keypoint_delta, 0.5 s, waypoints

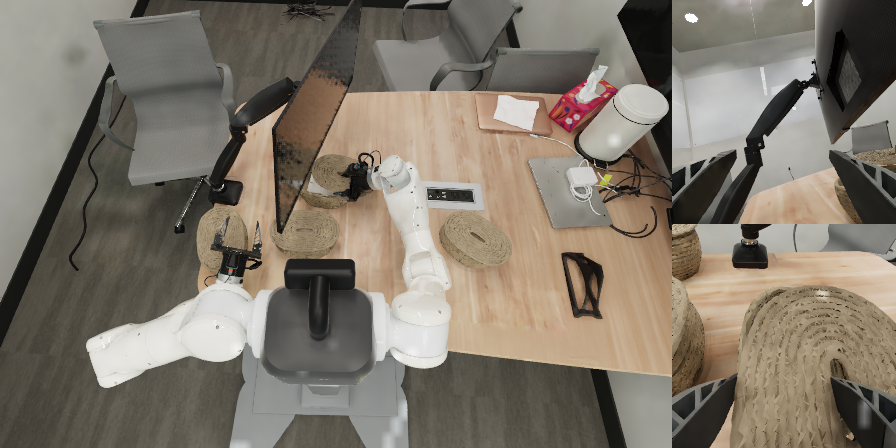R 30 1089 712, -69 67 28, 29 -9 95, 69. L -271 998 517, 20 -36 91, 96 26 -11, 79. Camera 1204, 1 89 46, 100 -1 0

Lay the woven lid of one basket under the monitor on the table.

R664547466518494599576507532
